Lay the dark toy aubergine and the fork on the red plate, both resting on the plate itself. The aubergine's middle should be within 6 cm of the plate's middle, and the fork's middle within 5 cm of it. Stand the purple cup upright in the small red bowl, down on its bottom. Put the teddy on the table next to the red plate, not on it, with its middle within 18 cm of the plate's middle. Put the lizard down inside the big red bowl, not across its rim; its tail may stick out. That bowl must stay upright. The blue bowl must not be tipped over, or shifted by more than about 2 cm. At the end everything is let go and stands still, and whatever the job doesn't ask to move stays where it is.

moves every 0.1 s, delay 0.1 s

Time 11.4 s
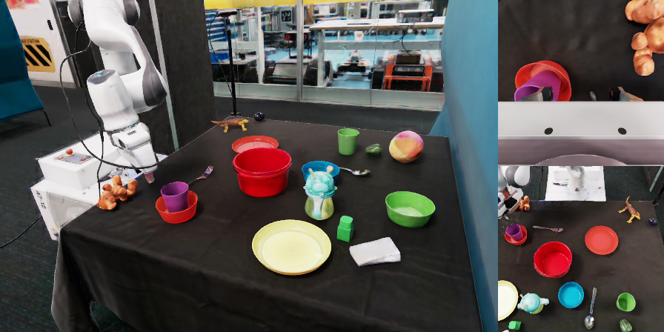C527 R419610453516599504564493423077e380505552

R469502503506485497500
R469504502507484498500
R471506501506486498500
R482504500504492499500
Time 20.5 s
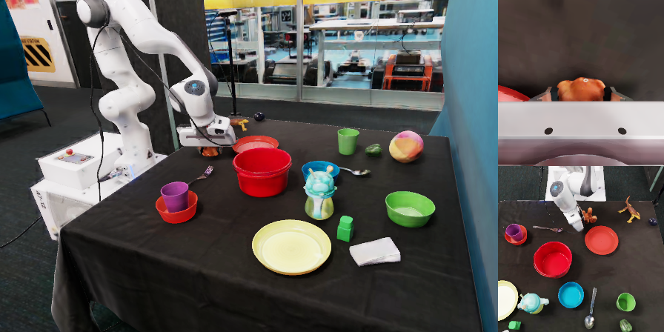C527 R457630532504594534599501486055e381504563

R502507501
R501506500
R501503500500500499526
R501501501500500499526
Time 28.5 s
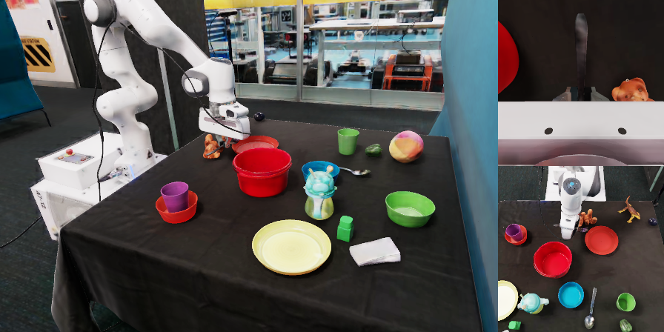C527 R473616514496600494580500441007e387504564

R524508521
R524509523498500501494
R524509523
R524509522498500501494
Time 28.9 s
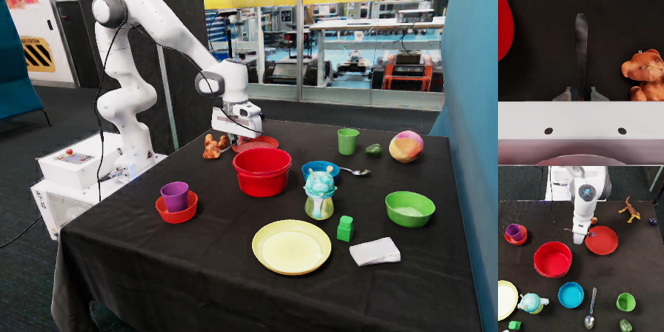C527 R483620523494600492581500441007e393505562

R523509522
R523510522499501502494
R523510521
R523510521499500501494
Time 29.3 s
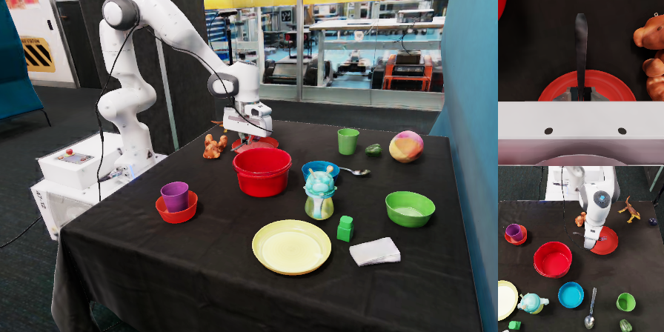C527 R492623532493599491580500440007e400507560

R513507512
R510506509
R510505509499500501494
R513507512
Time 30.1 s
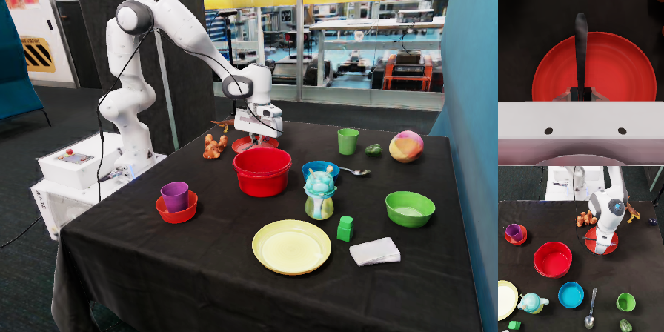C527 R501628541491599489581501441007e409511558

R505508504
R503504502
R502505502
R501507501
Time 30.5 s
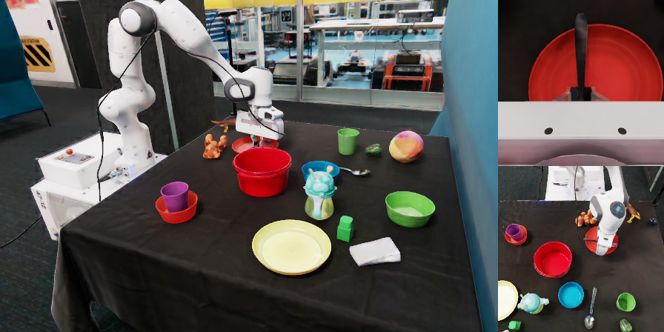C527 R502630542491599489581501441007e411512558

R501507501
R501504500500500499520
R501501500500500500520
R500502500500500500513
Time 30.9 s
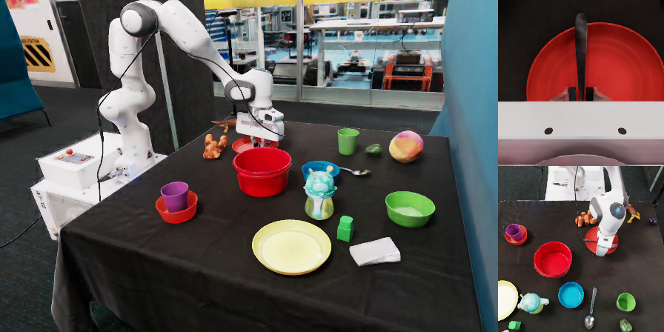C527 R502632542491599489581500441019e412512557

hold
hold
hold
hold
hold
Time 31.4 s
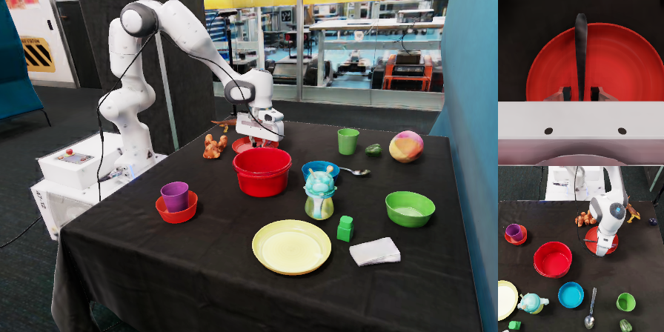C527 R502632542491599489581501441025e412512557

hold
hold
R500490500
R500480500
R500476512501503499500
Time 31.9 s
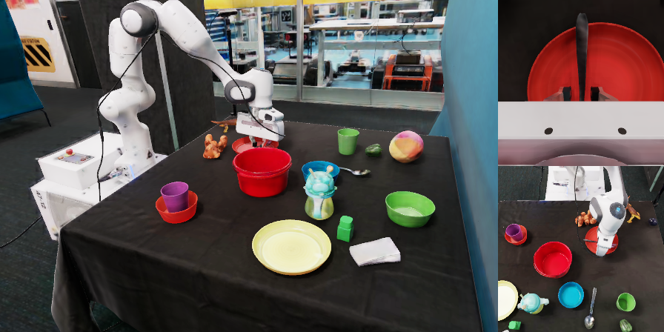C527 R502630542492599489580500441025e411512558

R499480524503506499500
R499489533504509498500
R499492533504511497500
R500495533504511496540
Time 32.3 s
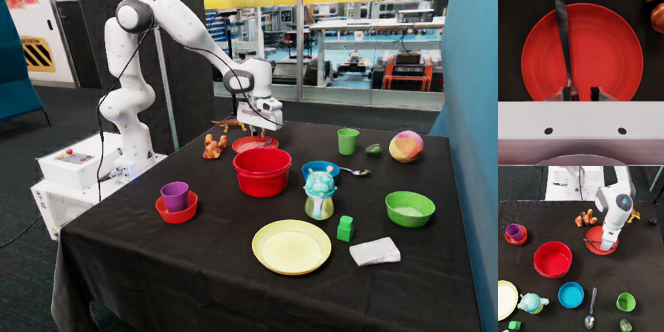C527 R503623551494600493574500432025e407509561

R500496534505511495540
R500496534504511495533
R499495534504511495514
R500496535504511495500
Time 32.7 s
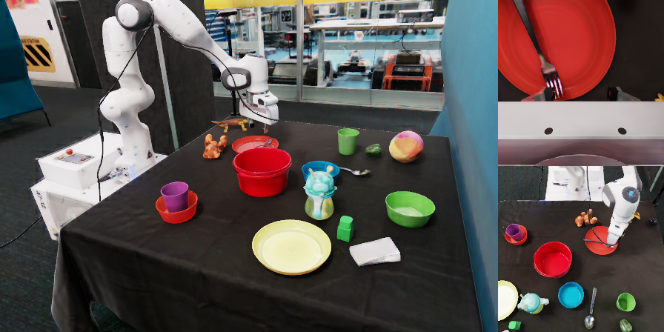C527 R503622566500600500561500421072e404508564

R500496534504511495500
R500497533503511495500
R500497534503511495500
R500497534503511495500
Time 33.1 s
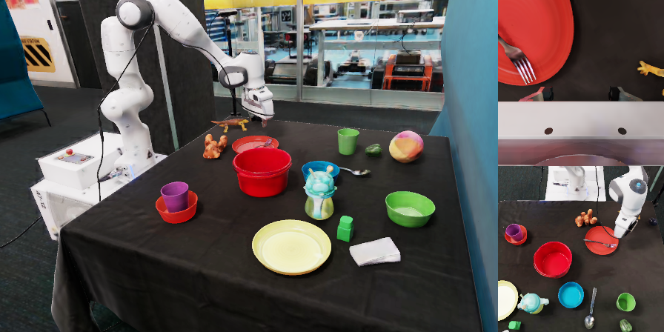C527 R504620580508600504547500412074e402508568

R500497533502511495500
R500497533502511495500
R500498533501511494500
R500498533501511494500
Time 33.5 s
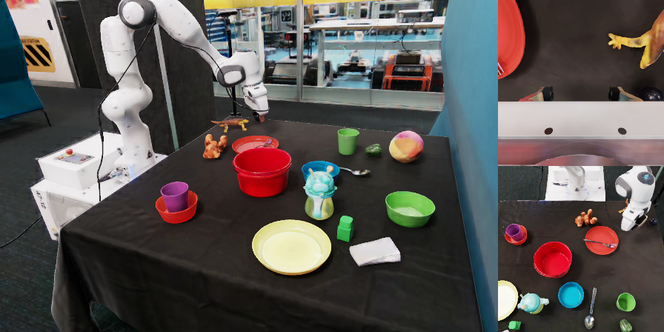C527 R504619594516599506531500405074e401507570

R500499531501510495500
R501500518501506497500
R502501514500505497500
R502501515500506497500
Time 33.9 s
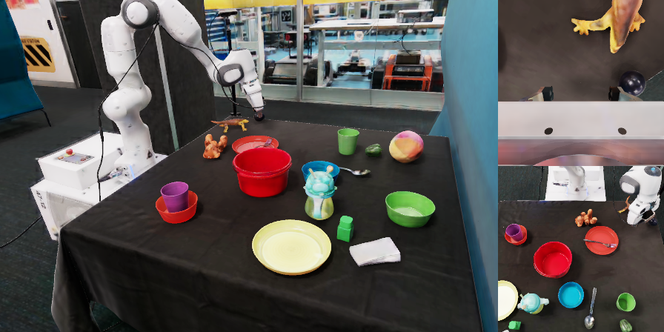C527 R504619605523597504519500402074e402508572

R501501519500505497500
R501500514501504498500
R502500506500503499500
R501501506500502499500
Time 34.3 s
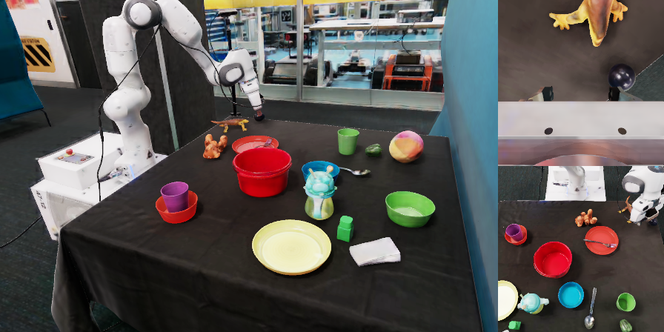C527 R505619611527596503512500401074e403508572

R501500507500503499500
R501500508
R501500507500502499500
R501501506500503499500
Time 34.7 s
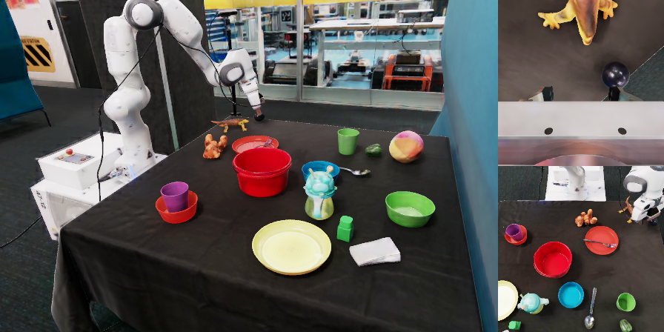C527 R505619614529596503509500400074e404508573

R500501506
R500501504
R501499501
hold
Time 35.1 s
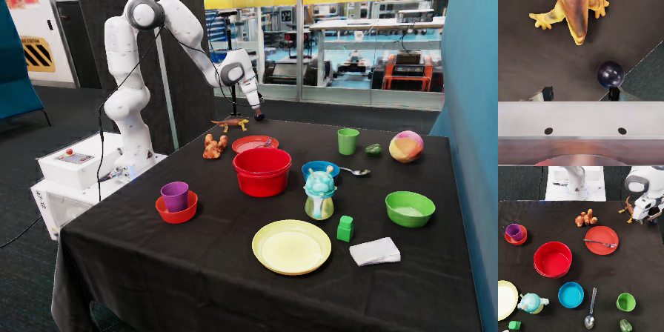C527 R505619616530596502507500400074e405509573

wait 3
R501501508500504498500
R501503517500507496500
R501509527500505496500
R503512529500504498500
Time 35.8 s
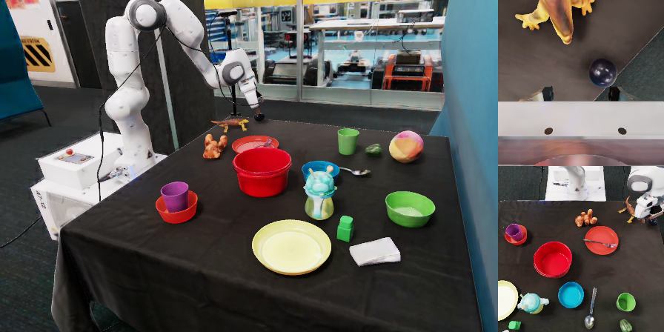C527 R505620621533595500501500400074e407510574

R504518520
R502522511
R501522502
R501518501
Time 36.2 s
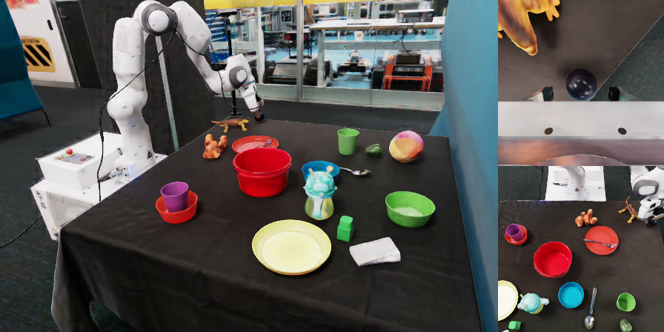C527 R505628628533594499498500400074e414513575

R501512501
R501509501
R501504500500500499460
R501501500500500499460
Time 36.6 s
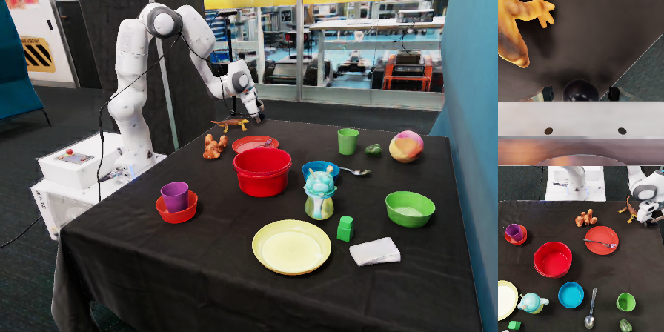C527 R505633628534594499498500400067e418515576

R500500501500500500460
R500500501500500500460
R500500500500500500460
R500500500500500500460
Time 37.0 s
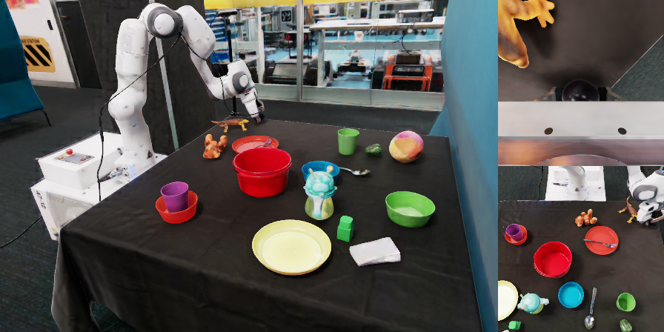C527 R505633628534594499498500400044e418515576

R500492500
R500484500
R498474491500501500490
R495472483500502500490
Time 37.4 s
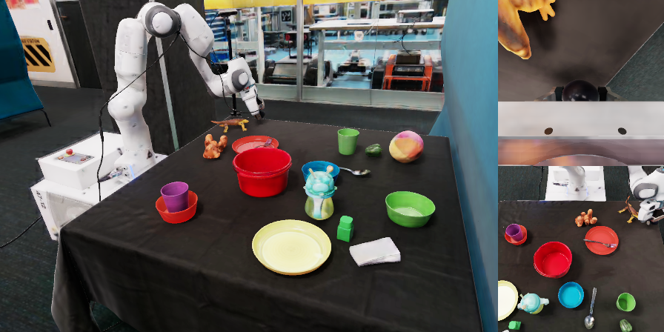C527 R506629628534594499498500400044e416514575

R495483483
R496494491
R498500496501501501490
R500497494
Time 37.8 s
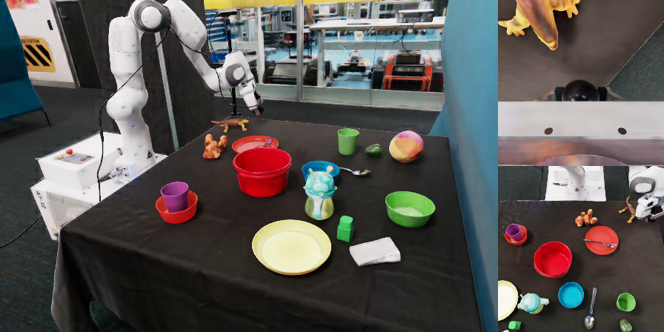C527 R505623623534594498496499400044e409510574

R498496493
R497498497
R498499499
hold
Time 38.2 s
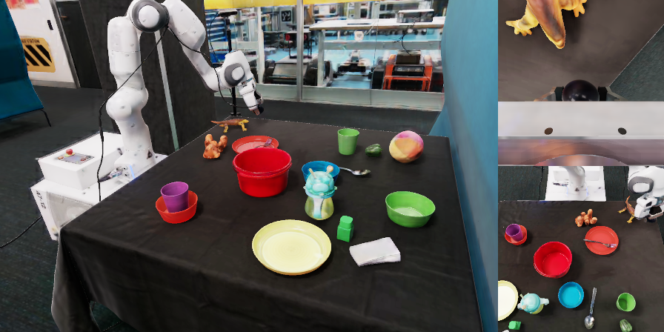C527 R505622621534594498495500400044e407510574

hold
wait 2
R498497491500501500490
R497495482500502500490
R495494471500503500490
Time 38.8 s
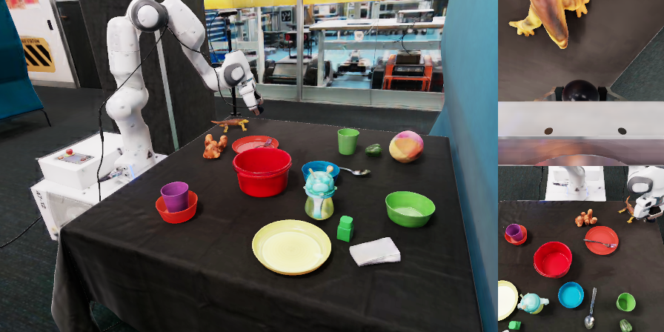C527 R504621618534594498494500400044e406509573

R494496467500503500490
R495497467500503500490
R495497468500503500490
R495499468500503500490
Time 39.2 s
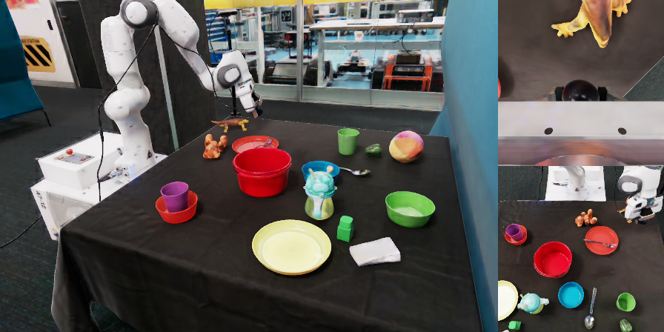C527 R503620605534594496489500401044e400507572

R495500467500503500490
R495501467500503500490
R495501467500503500490
R495501468500503499490
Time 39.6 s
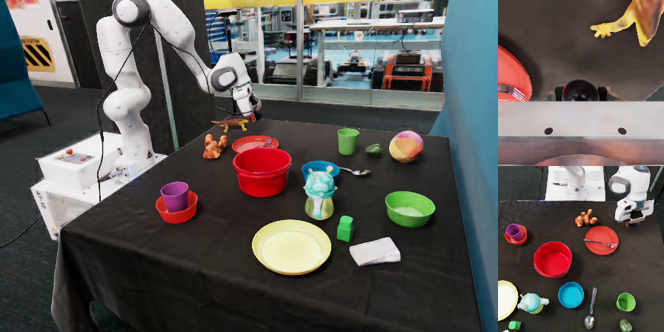C527 R501620591533594494484499401044e396506570

R495502468500503499490
R495503467500503500490
R495503468
R495504468500502500490
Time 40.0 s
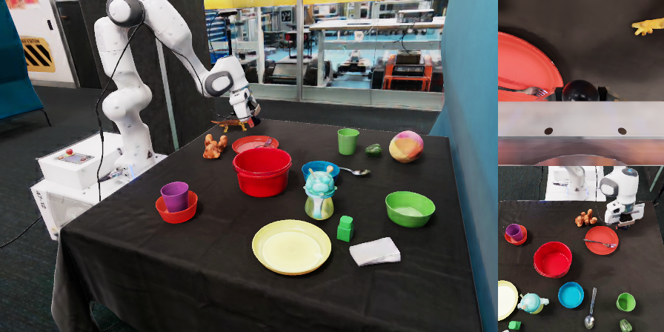C527 R499621577533594492480499402044e394505568

R495505468501503500490
R496505468500503499490
R497508472500503499490
R497511478
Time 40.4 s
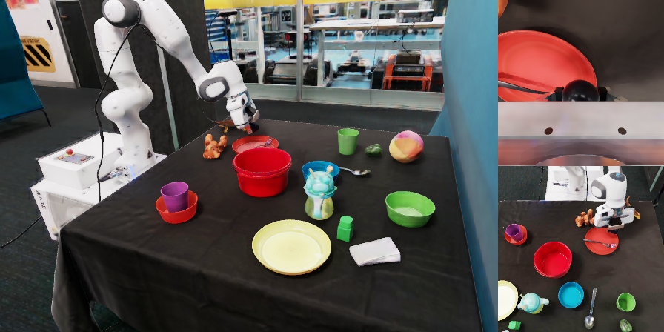C527 R497623563533594491476500403044e394505566

R498510481500502500490
R499507485
R499504491
R500507496
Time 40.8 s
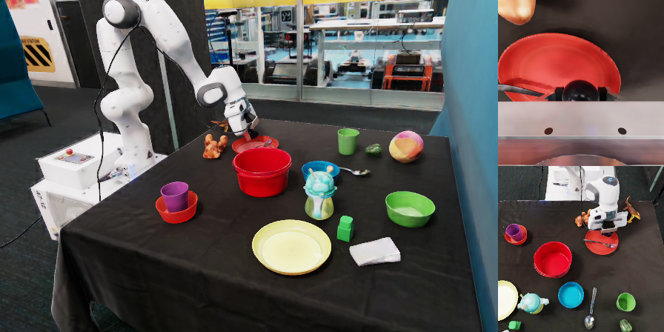C527 R496626556533594490473499404044e397506564

R500509497
R500509497
R501508497
R502504499
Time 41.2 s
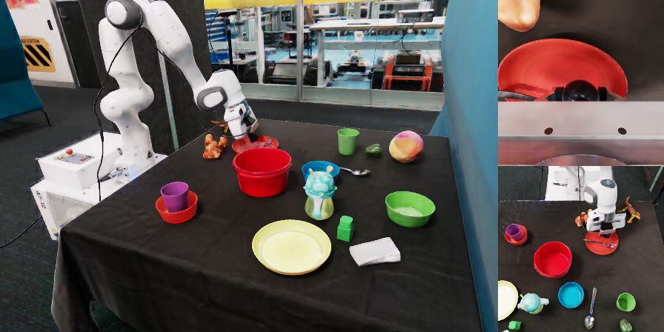C527 R495629554533594491473500404044e399507563

R502505499
R501506500
R501507500
R501504500500501500519
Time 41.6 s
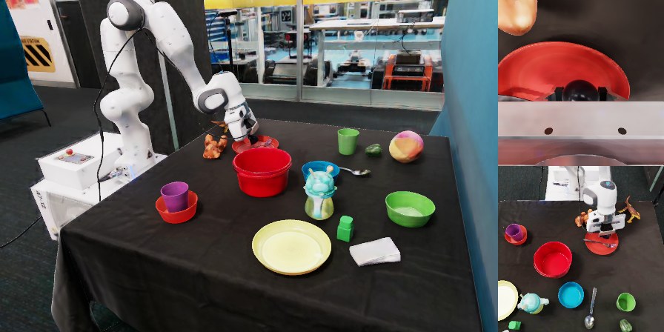C527 R495631554533594490473500404044e401507562

R501501500500501500519
R501500500500500500515
hold
hold
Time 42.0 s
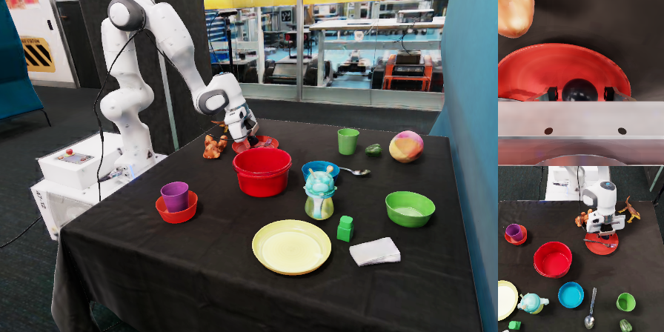C527 R495632554533594490473500404061e402508561

hold
R501491500
R500482500
R497473506
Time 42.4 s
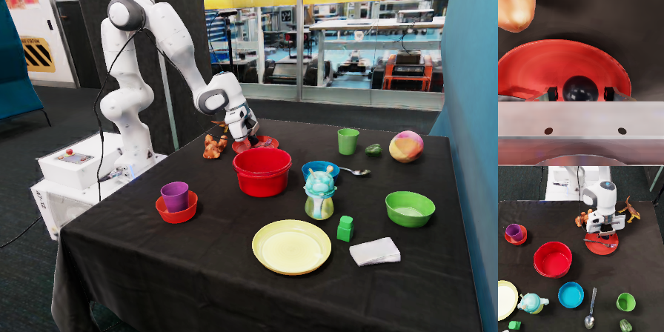C527 R496630554533594491473500404061e400507562

R493472512500499501500
R490482523500497501500
R488491530500495501500
R487497530500495500500
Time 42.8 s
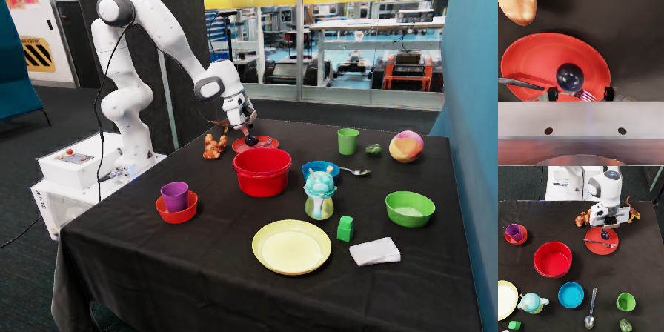C527 R494621561533594491476499403061e389505567

R488496529501495500500
R487496530500495500500
R488497531500495501500
R488496529500496501500
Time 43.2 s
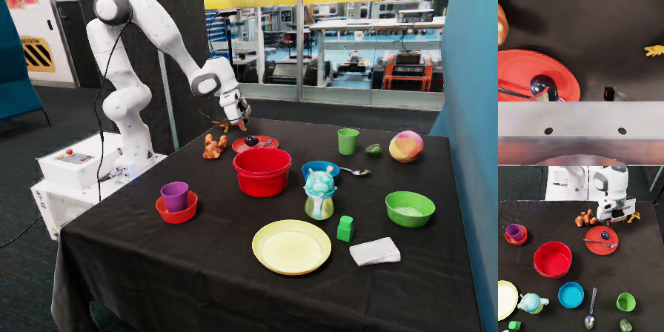C527 R489619574533594495485500401061e384504570

R488497530500495501500
R488497530500495500500
R488498529500496500500
R488499529500496500500
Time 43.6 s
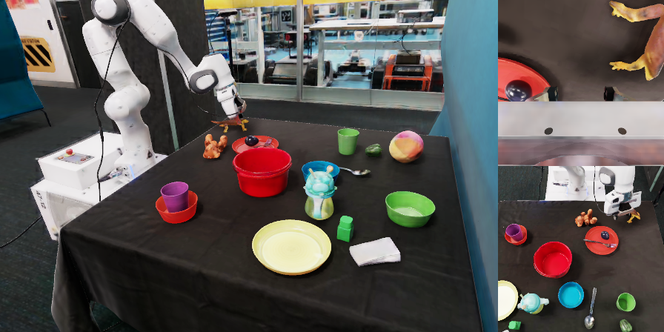C527 R484618586533594497492500400061e379504572

R488500529500496501500
R493499516
R495500511500498500500
R495501513
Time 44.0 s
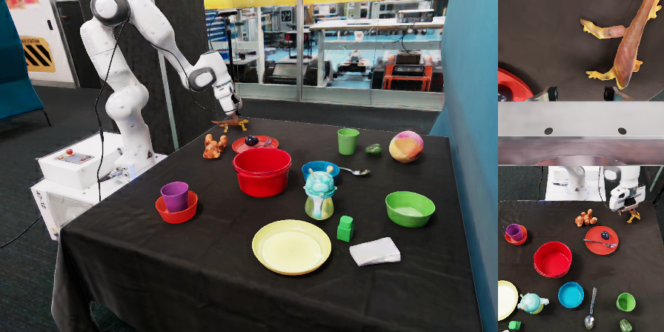C527 R481618596533594499497500400061e377504573

R493502516500497500500
R495501512
R497500506
R497501506500499500500
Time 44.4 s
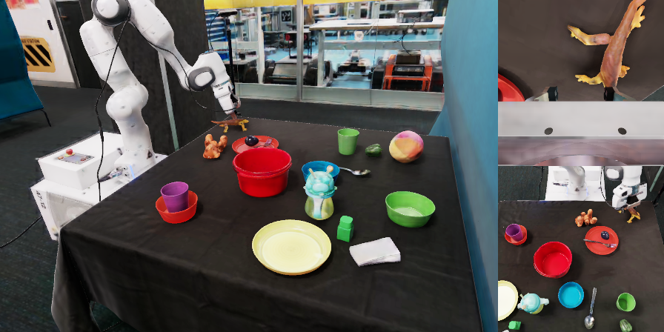C527 R479618601533594500501500400061e376504573

R497501507
R497501507
R497502507500499500500
R498502507
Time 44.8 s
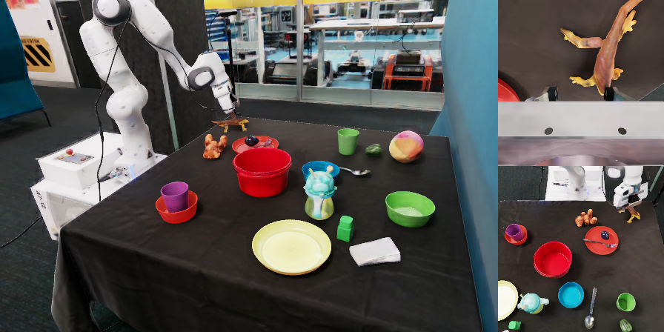C527 R478619604533594500502500400061e376504574

R498502505
R499501502
hold
hold
